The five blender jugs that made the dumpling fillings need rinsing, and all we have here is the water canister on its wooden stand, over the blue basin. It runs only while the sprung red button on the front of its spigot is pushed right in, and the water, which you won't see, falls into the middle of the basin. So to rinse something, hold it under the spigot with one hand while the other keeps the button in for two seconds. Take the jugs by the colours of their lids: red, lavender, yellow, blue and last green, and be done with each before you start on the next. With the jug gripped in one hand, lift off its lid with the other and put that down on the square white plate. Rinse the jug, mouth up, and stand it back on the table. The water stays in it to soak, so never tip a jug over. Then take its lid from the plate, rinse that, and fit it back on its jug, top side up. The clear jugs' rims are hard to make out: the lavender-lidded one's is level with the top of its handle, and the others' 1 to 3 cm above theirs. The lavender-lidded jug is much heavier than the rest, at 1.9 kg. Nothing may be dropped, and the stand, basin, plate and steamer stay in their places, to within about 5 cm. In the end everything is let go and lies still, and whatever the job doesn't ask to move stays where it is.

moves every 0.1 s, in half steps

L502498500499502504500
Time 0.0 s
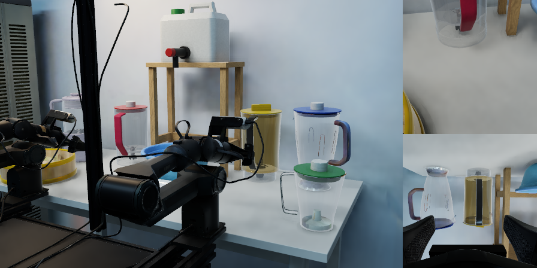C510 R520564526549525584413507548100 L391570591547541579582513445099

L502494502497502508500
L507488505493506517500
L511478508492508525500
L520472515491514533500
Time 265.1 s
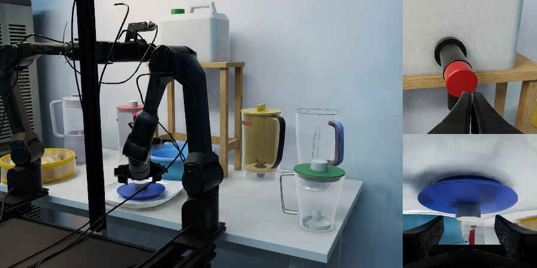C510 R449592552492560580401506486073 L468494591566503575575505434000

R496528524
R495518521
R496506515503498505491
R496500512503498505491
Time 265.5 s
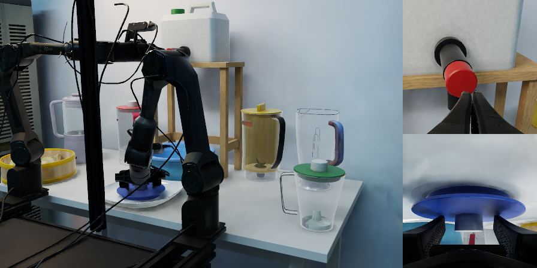C510 R449596555491559580401506485068 L468494591566503575575505434000

R497496508502500502494
R499498506
R501498504
R499498504
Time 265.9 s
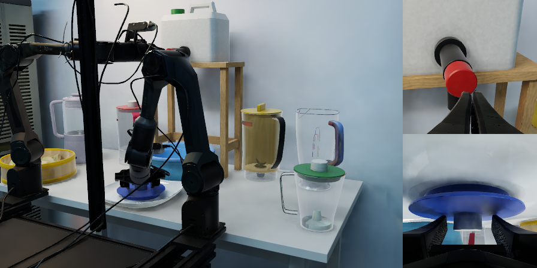C510 R448596555491559580401505485064 L468494591566503575575505434000

R499498504500500500490
R500498502500500500490
R500500502500500500495
hold
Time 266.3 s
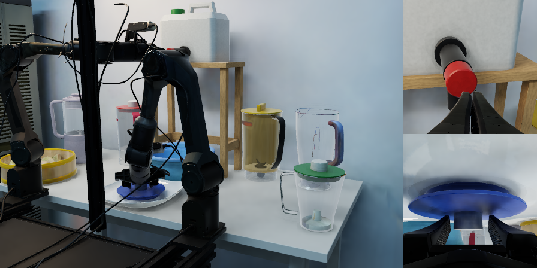C510 R448595555491559581401505486055 L468494591566503575575505434000

hold
hold
R500500498500500500460
R500502498500500500460
R500502498500500500460
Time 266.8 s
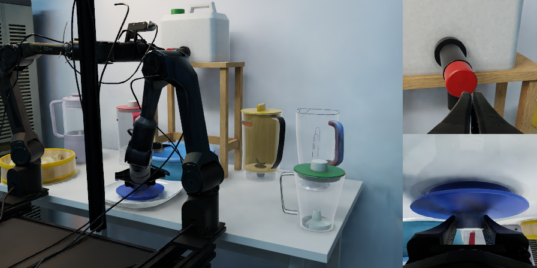C510 R448595556491559581401505486038 L468494591566503575575505434000

R500500498500500500463
R500500498500500500463
R500500498500500500463
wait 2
R502486500
R502472500
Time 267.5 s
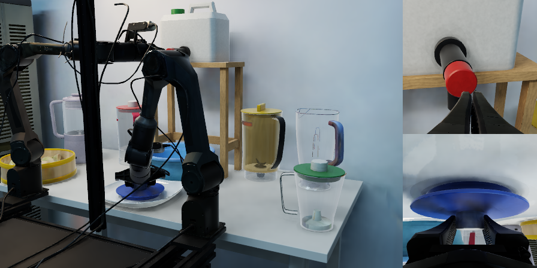C510 R449595555492559580401505486038 L468494591566503575575505434000

R500456500500498500490
R496444501502494502490
R483442507502482502490
R474446512504472501490
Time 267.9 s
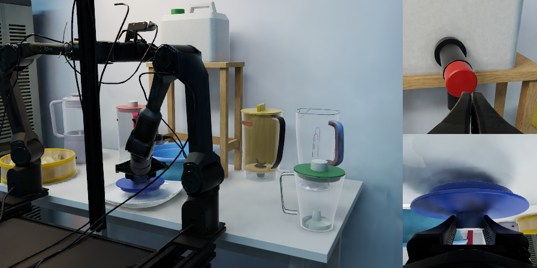C510 R448589555488560579402505481038 L468494591566503575575505434000

R465442517504460501490
R458434520506452501490
R461418526508450501490
R467410531508452499490
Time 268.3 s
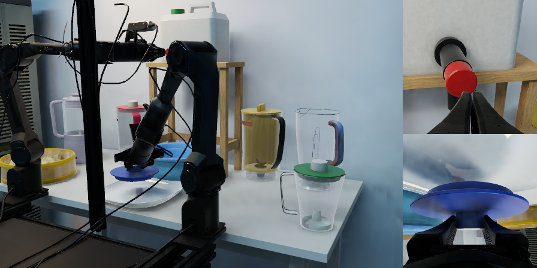C510 R443580558469559575409505459038 L468494591566503575575505434000

R478430525508466499490
R499438534504482499490
R517440547502494500490
R529430559502500500490
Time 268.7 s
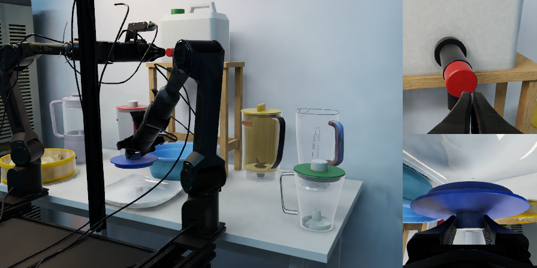C510 R443572564462560571414506449038 L468494591566503575575505434000

R523440548
R529442547504506503490
R536444552502510502490
R545438562504512503490
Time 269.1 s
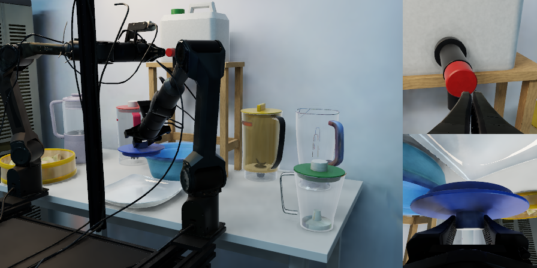C510 R448565572465560572412505452038 L468494591566503575575505434000

R537448550504510501490
R539452549504510501490
R545456552502514500490
R553452559502516500490
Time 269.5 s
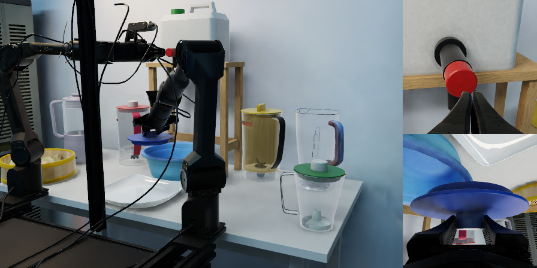C510 R455559581469559575409505458038 L468494591566503575575505434000

R543458547502514500490
R545458548502514500490 L501500504
R549456550502516500490 L505500507
R558452556502520500490 L507500509
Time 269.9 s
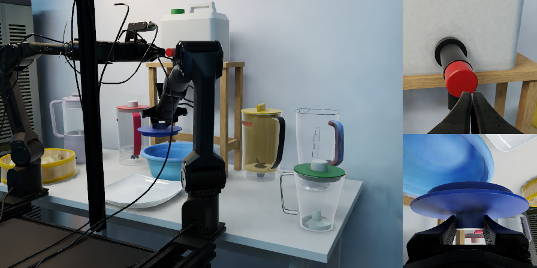C510 R462553589476559577406505466038 L468494591566503575575505434000

R546458544502516500490 L505500509
R542462539502514500490 L510500514
R539464534502514500490 L516500517
R539464534502514500490 L519498519
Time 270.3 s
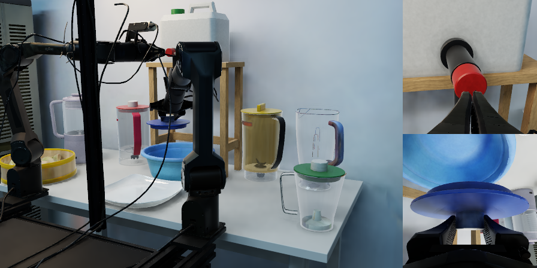C510 R469549595482560578404505474038 L468494593565503576576505435000

R536466530504514501490 L520498515
R527474520504510499490 L519498511
R522476516504508499490 L519500511
R518478515504506501490 L520500515
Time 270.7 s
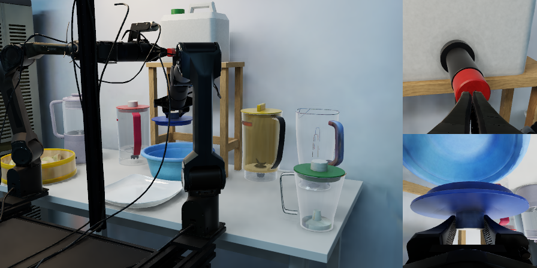C510 R472547599486559579402506479038 L469494596565503576576505435000

R518476515504506501490 L520500515
R518476515504506501490 L520500515
R515478510504506501490 L516498513
R511480508 L516498513
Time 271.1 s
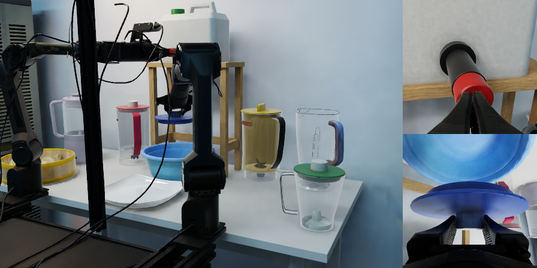C510 R474546600488559580402505481038 L471494598565503576576505435000

R507482505 L518498515
R505484505 L516500513
R505484505 L513500510
R505484505 L511500506
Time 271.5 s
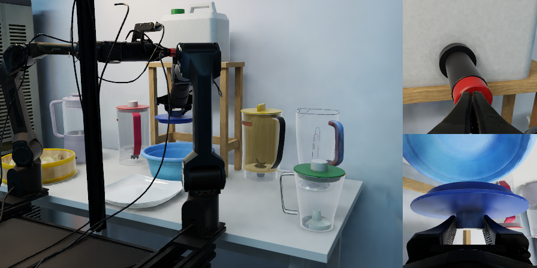C510 R474545601489559580402505482038 L472493599565503576575505434000

R506486503 L511500506
R504490503 L511500506
R502494500 L511500506
R500496500 L507500505
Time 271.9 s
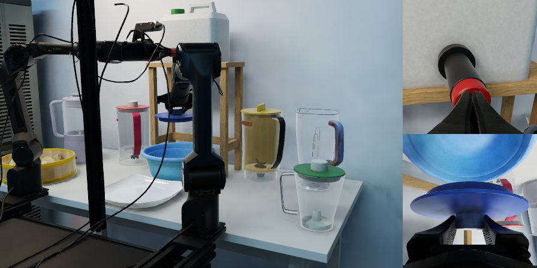C510 R475544601489558581402506483038 L472493599566503575575504434000

L507502505
L507502505
L505502505
L505502505
L507502505
L507502505
L505502505
L505502505
L505502505
L505502505
L507502505
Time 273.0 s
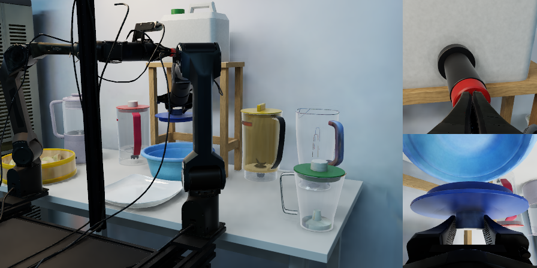C510 R475544601489558581402506483038 L472493599566503575575504434000

L507502505
L507502505
L505502505
L505502505
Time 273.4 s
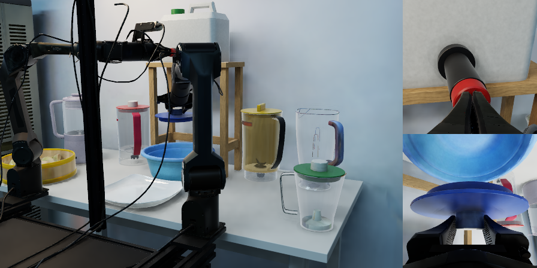C510 R475544601489558581402506483038 L472493599566503575575504434000

L505502505
L507502505
L508502503
L505502505
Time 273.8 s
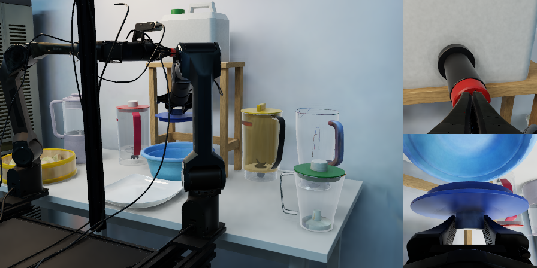C510 R475544601489558581402506483038 L472493599566503575575504434000

L505502505
L505502505
L507502505
L507502505
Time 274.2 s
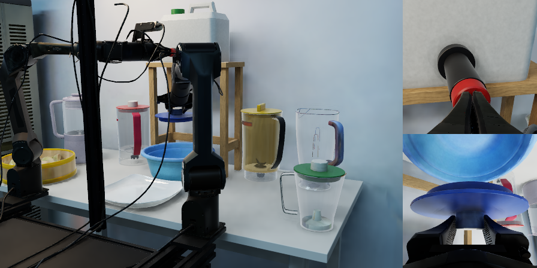C510 R475544601489558581402506483038 L472493599566503575575504434000

L505502505
L505502505
L505502505
L505502505
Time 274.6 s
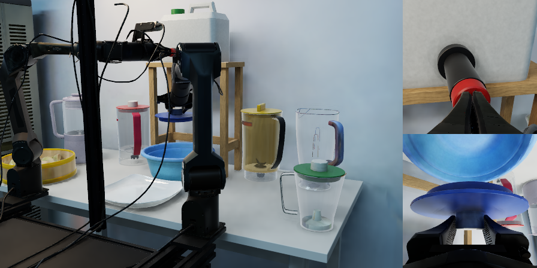C510 R475544601489558581402506483038 L472493599566503575575504434000

L505502505
L507502505
L502502498
L499502492
L493502483
L484504471
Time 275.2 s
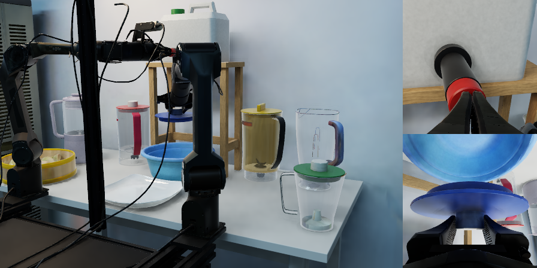C510 R475544601489558581402506483038 L473493597567503574574504433000

R509496491496502499490 L477506464
R519494485494504501490 L471506465
R541490468488510502490 L472502471
R559486457483516505490 L475500478
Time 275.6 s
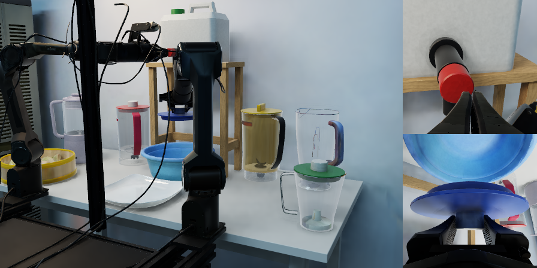C510 R479543598492561579401505486038 L470494592567503574574505433000

R548490463485514504490 L482500487
R549490459485514504490 L485500494
R554488456483516505490 L488500498
R565486447481520507490 L488500498
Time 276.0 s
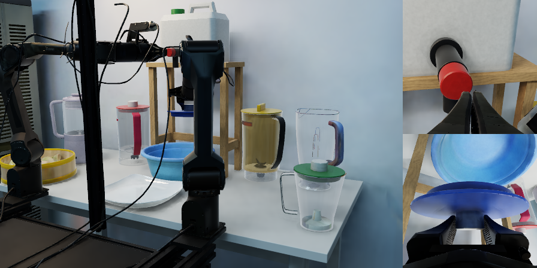C510 R488540591498567575400503494038 L470494591567502574574504433000

R547490461485516506490 L488502498
R546490463487516506490 L490502498
R553488458487520506490 L492500501
R567486450485524506490 L496500499
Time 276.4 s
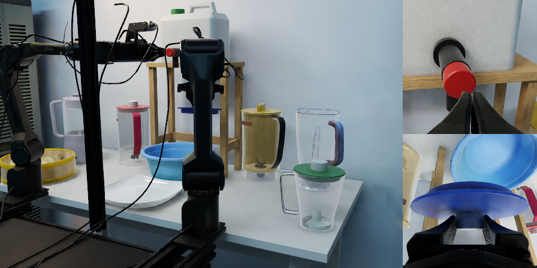C510 R497537585504571570400501504038 L468493591566502575575504434000

R548490463489518506490 L498502500
R552488468491518505490
R560486469491520503490
R572484465491524503490
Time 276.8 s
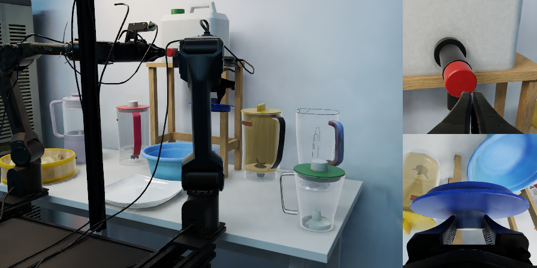C510 R507534579510574566401500515038 L468494590566502575575505434000

R553488474493516503490
R556488480494516501490
R565488484494518499490
R580484482494522497490
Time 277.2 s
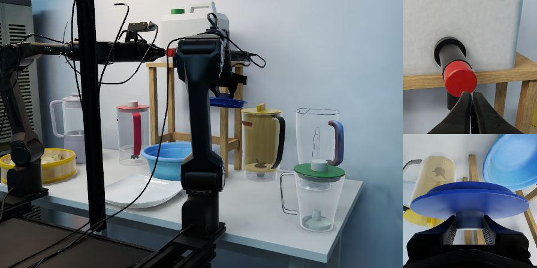C510 R517530576518575564404500526038 L468494590566502575575505434000

R558494489494516497490
R562500494494514497490
R571504497492516497490
R588502496492520497490
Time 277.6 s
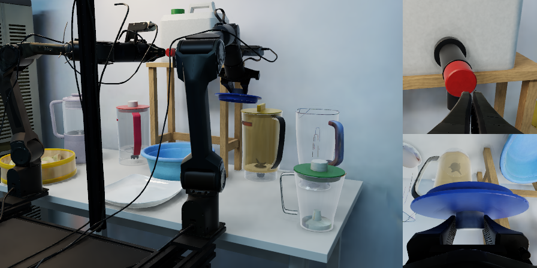C510 R528527575526574562407502536038 L468494590566502575575505434000

R563506498492514499490
R563508498492514499490
R571508501492514497490
R587506502492518497490
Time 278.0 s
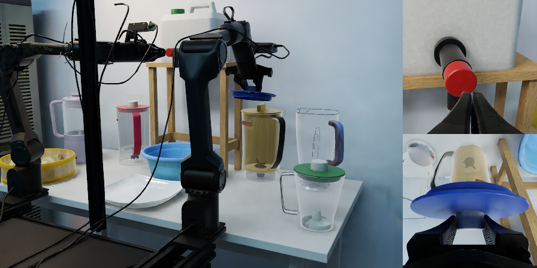C510 R540525575533574559411504545038 L468494590566502575575505434000

R565510500494512497490
R567512500494512499490
R575512502494512499490
R588508504494516499490
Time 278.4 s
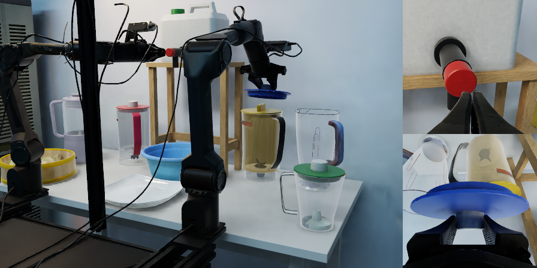C510 R552524576539573556415505553038 L468494590566503575575505434000

R562512502494510499490
R562516502494510501490
R573516501494510501490
R589516502496514501490
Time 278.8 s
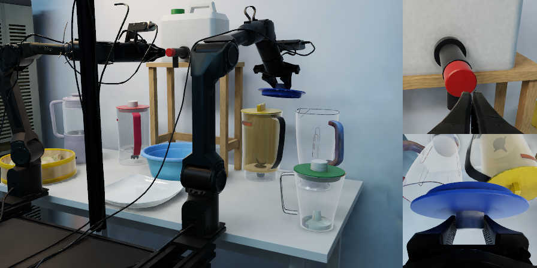C510 R564523576544572553419506559038 L468494590566503575575505434000

R563518500496508501490
R561520499498508502490
R566520502497508504490
R574520504497510504490
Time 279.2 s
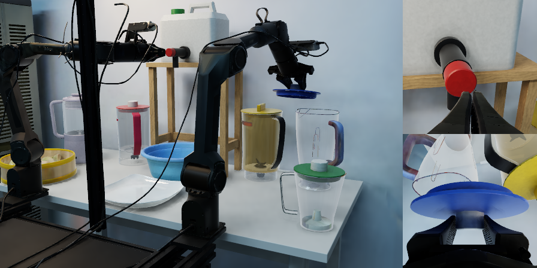C510 R575524576548572550423507564038 L468494590566503575575505434000

R560520503497508504490
R546524501497506504490
R540524500
R536522500497502504490
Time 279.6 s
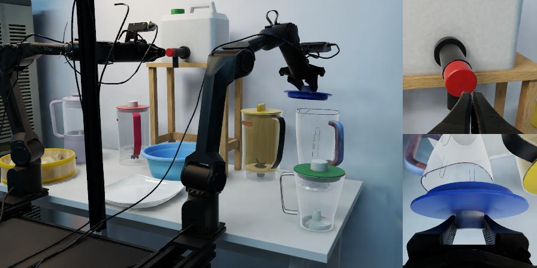C510 R584525576551572548426507567038 L468494590566503575575505434000

R532520501497502504490
R526520502
R522520503499502504490
R520520501
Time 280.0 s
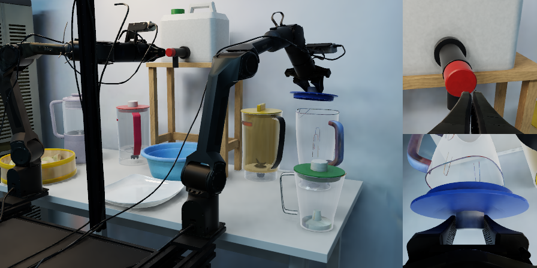C510 R588526576551572547428507569038 L468494590566503575575505434000

R520520501
R522518503
R518516503499500504490
R512516504
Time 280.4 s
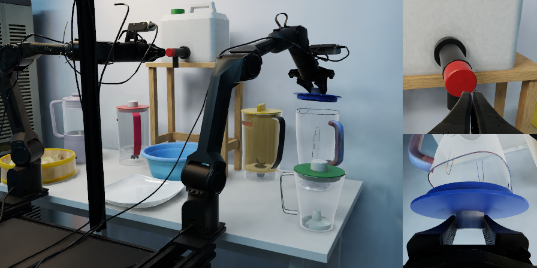C510 R591527576552571547428506569038 L468494590566503575575505434000

R506516503
R502516502
R502516502
R502516502
R502514502
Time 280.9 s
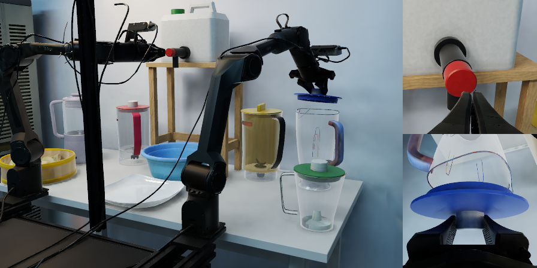C510 R591528576551572547428505569038 L468494590566503575575505434000

R502510500
R500504500
hold
hold
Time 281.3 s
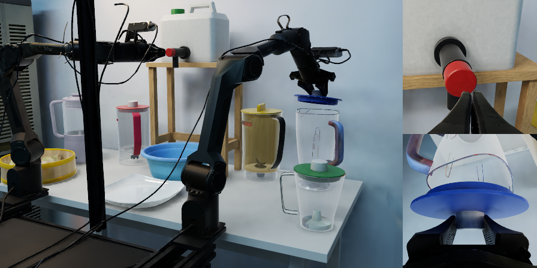C510 R591529576550573547428505569038 L468494590566503575575505434000

hold
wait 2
R500512500
R498524502498500502490
R500532502
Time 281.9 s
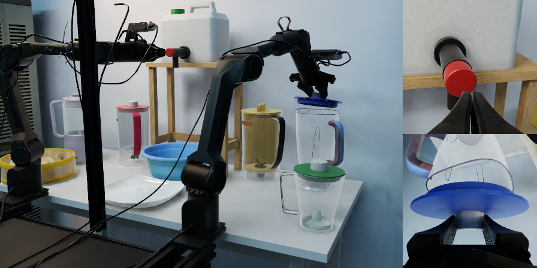C510 R591531576549574546428505569038 L468494590566503575575505434000

R500528502
R503524507
R507520509
R506508511
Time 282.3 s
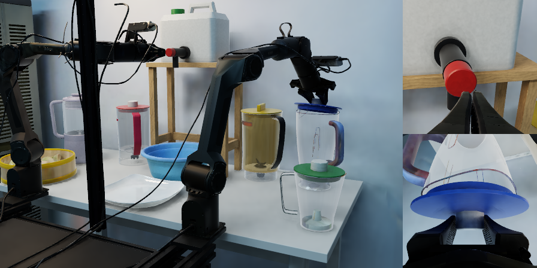C510 R592536577549574546428505569038 L468494590566503575575505434000

R507506509
R506506511
R508506513
R507508509505500495490
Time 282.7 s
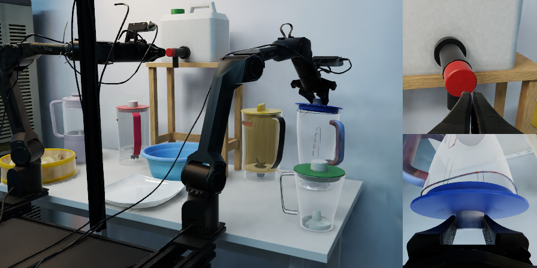C510 R593536578550573546428505569038 L468494590566503575575505434000

R501510506510500489490
R499512504515500484490
R497514504517500484490
R499516504517500484490
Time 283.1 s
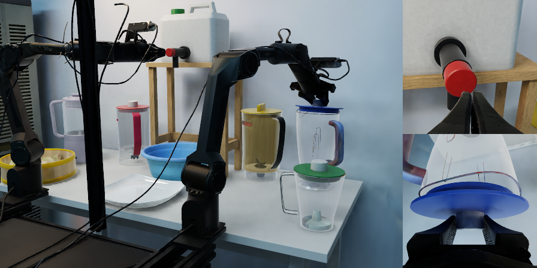C510 R593536578556565552428505569038 L468494590566503575575505434000

R498518502515500484490
R494522497509500491490
R493514495505500495490
R493506493
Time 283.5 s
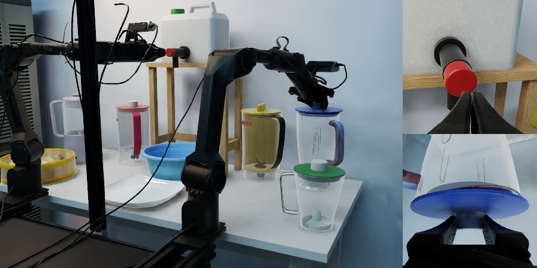C510 R593538578559559556429505570038 L468494590566503575575505434000

R495504495
R495504495
R495506495
R496504497
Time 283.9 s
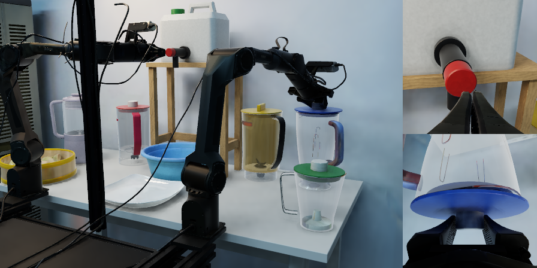C510 R592538578559558556429505570038 L468494590566503575575505434000

R498504498
R498504498
R498504498
R498504500
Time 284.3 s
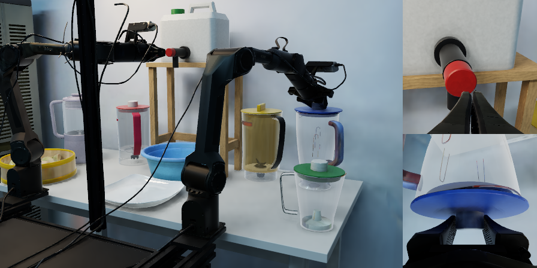C510 R592538578559558556429505570038 L468494590566503575575505434000

R498504500
R498504500
hold
R498504500
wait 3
R500504500500500502526
R500504500500500502526
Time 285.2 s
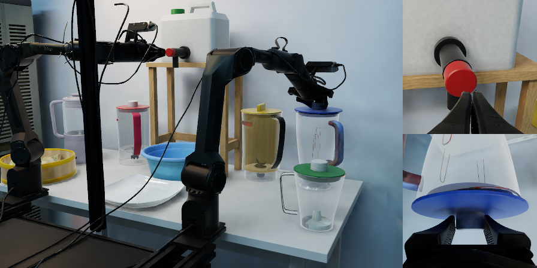C510 R592538578559559555429505570050 L468494590566503575575505434000

R500504500500500502522
R502494502
R500480500
R496470497
